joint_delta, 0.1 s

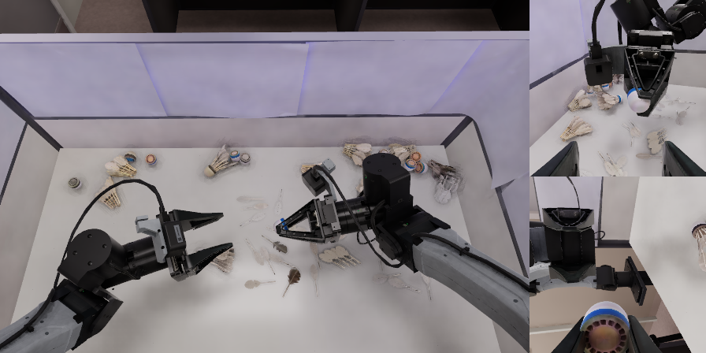R joints 25 104 62 12 -71 57, 310 -50 190, -15 98 -16, 9 -15 -98, 24. L joints -32 89 36 50 39 3, 301 61 214, 33 -94 -4, -94 -33 -3, 51. Camera 142 -10 763, 43 -1 -90, -1 -100 0

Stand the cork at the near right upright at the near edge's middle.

R528550483870507791494 L500500500500500500499
